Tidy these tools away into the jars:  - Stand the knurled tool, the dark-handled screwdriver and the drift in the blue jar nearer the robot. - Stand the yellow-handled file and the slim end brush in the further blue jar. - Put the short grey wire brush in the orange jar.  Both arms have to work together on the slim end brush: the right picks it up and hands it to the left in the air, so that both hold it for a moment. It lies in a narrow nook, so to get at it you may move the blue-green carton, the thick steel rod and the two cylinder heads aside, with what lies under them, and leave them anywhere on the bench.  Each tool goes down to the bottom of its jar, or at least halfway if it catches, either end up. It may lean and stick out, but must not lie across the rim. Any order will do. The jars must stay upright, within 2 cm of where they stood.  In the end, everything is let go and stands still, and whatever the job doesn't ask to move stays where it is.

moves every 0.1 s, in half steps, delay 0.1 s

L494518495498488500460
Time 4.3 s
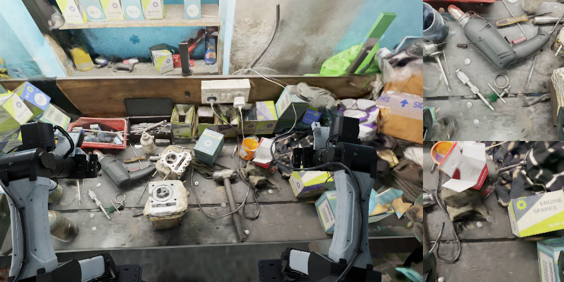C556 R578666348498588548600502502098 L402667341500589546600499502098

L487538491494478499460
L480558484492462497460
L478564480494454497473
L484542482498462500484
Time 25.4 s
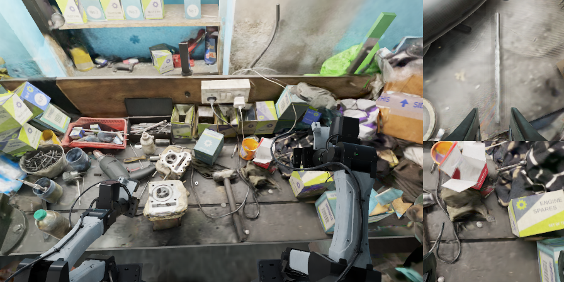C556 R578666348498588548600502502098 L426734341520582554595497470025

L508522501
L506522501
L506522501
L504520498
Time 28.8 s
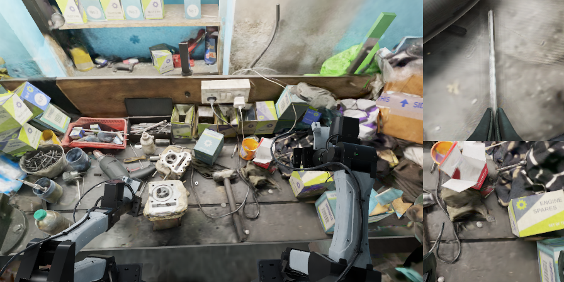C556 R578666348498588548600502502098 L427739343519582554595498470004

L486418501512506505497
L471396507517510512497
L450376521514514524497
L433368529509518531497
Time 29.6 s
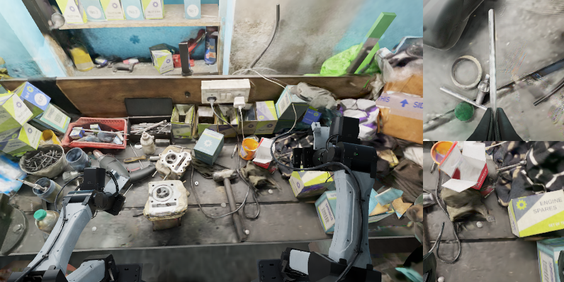C556 R578666348498588548600502502098 L413720334507594533592507460004

L406410530492524541497
L404412532490524541497
L402416530490524541497
L400420530488524541497
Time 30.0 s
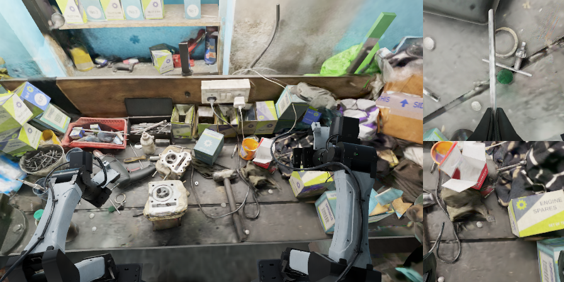C556 R578666348498588548600502502098 L401710335494598518585515449004

L399422527485524543497
L397424527483522542497
L423440524493516531497
L421440522493516531497
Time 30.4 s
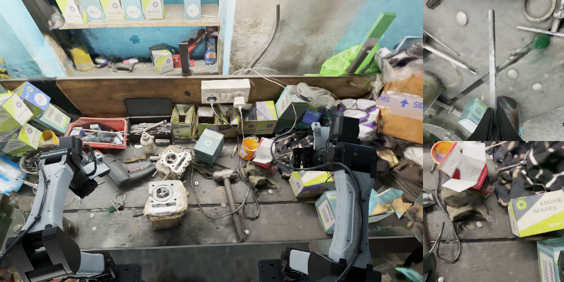C556 R578666348498588548600502502098 L388703337479598505576520437004

L418436517488518533497
L403430524484520537497
L399432521480520540497
L397434521478520540497
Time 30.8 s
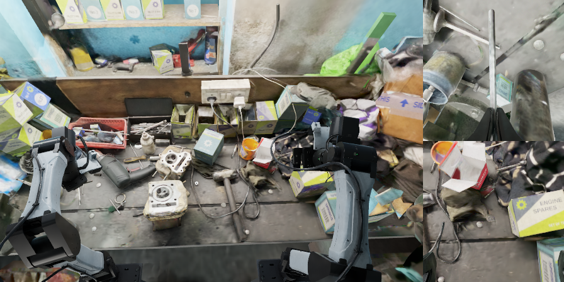C556 R578666348498588548600502502098 L378697339467594496567520429004

L397434519478520540497
L397434519478520540497
L398434517476520540497
L402438516474520539497
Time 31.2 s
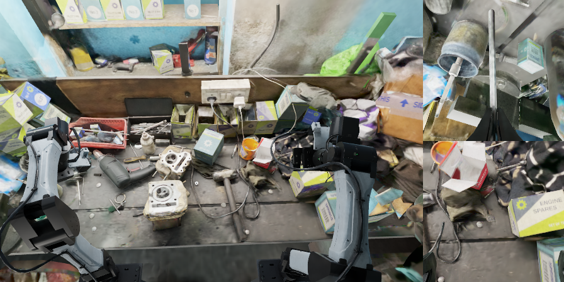C556 R578666348498588548600502502098 L365692342452586486556518419004

L404440516472520539497
L429448509481514530497
L433454507481512528497
L435456507481512528497
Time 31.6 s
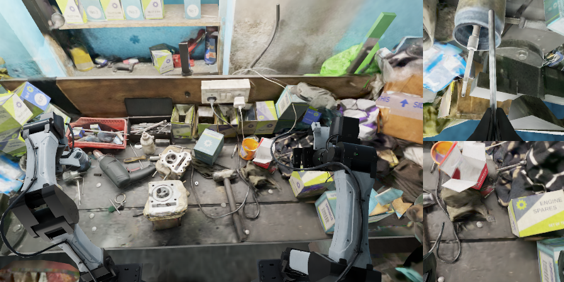C556 R578666348498588548600502502098 L354689345439576478546512412004

L439460508483510526497
L445468508486508523497
L451470511490506521497
L455472509492504519497
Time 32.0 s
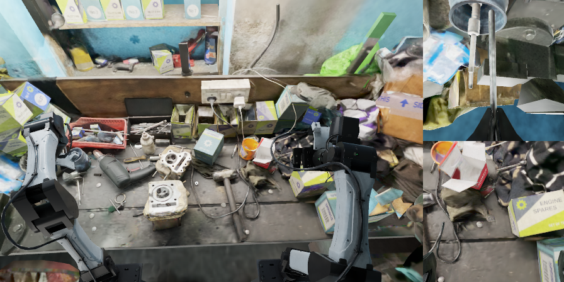C556 R578666348498588548600502502098 L348689345432568473540503408004

L459472510494504519497
L463472510500502518497
L467474511502502516497
L471480509503500512497
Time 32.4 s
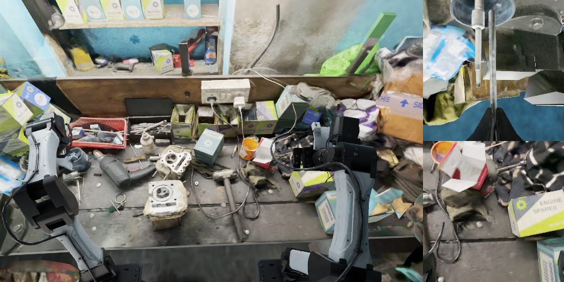C556 R578666348498588548600502502098 L345690347428563471537500407004

L473484507503500512497
L476482503503498510497
L478480500503498508497
L480480496503498508497
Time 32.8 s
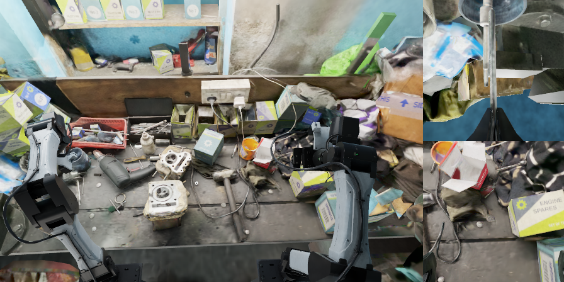C556 R578666348498588548600502502098 L343690349426562472536500407004

L480478496503498508497
L482478496503498508497
L482478496503498506497
L486480499505498507497
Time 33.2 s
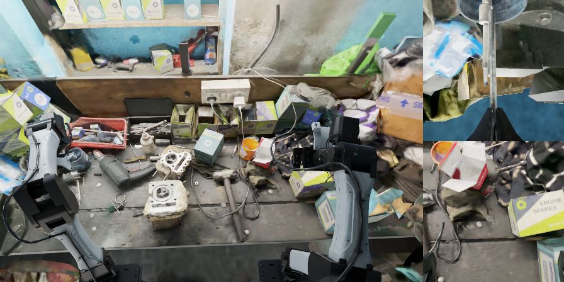C556 R578666348498588548600502502098 L342690348426561471536500407004

L490482501506498505497
L496484504506500505497
L498486504
L500488502
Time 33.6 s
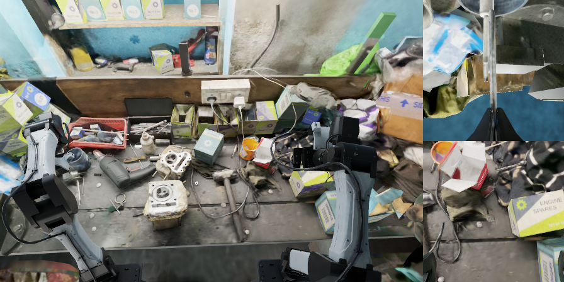C556 R578666348498588548600502502098 L341689348425560471536501407004

L500490500
L500490500
L500492500
L500492500
L500494498
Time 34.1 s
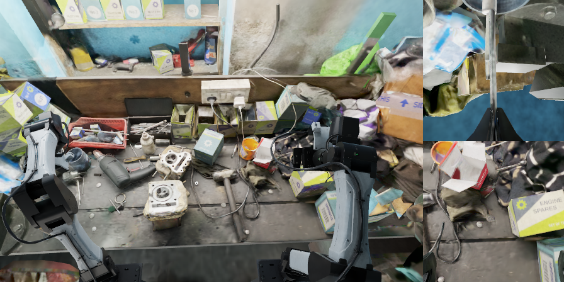C556 R578666348498588548600502502098 L341689349425560472536502407004

L500494498
L502496498
hold
hold
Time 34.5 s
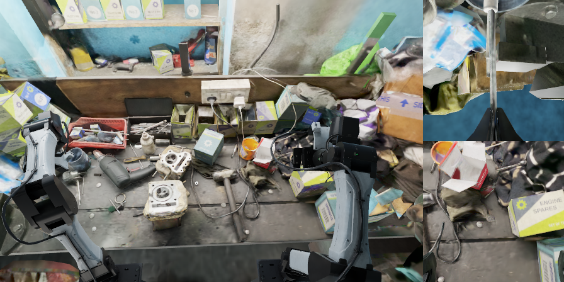C556 R578666348498588548600502502098 L341688349424559472536503407004

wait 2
L502526500492500499497
L502552500486502499497
L506578503482502496497
L510594503479502494497
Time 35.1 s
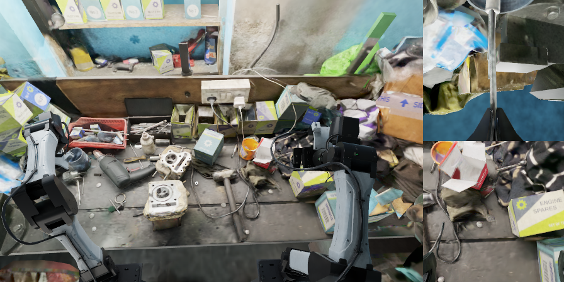C556 R578666348498588548600502502098 L341690349424559472536503407004

L510578503483502494497
L510584505481502494497
L512582505481502494497
L512584505481502494497
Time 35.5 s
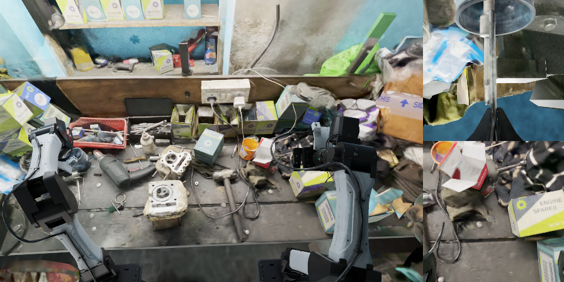C556 R578666348498588548600502502098 L341697348425559470536499407004

L512580505483502494497
L512570505486502495497
L512564505486502495497
L512562503486502497497
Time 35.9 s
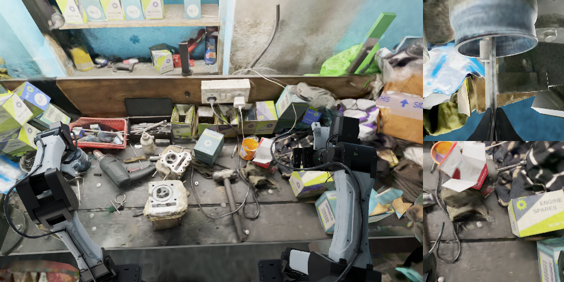C556 R578666348498588548600502502098 L341703349425559469536496407004

L512562503486502497497
L512562503486502497497
L512558505486502497497
L512554503488502497497
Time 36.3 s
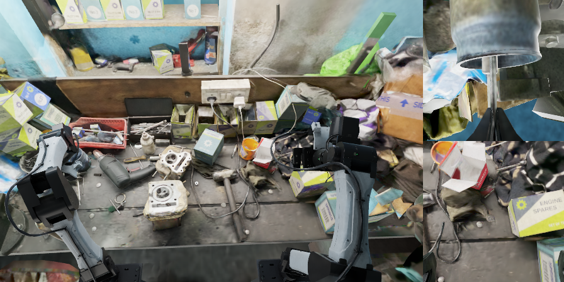C556 R578666348498588548600502502098 L341706349425558468536495407004

L512550503488502497497
L512544501488502497497
L512542501488502495520
L512542501488502495520
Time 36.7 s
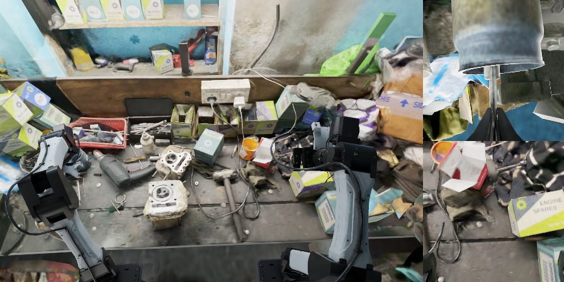C556 R578666348498588548600502502098 L341708350425558468536495407006

L512542501488502497513
L510538499490502497500
L506522499494500497500
L502506498
